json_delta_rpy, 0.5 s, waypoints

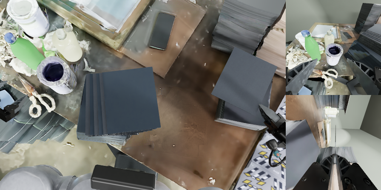R 332 -384 179, 68 73 -2, -1 3 100, 1. L 245 395 242, 74 -33 -59, -38 -92 3, 83. Camera 109 -26 1010, 24 4 -97, 16 -99 0

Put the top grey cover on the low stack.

{"right": {"position": {"x": -36.5, "y": -50.0, "z": -58.7}, "rotation": {"roll": -4.7, "pitch": 3.0, "yaw": 0.2}, "grip": 0.00}}
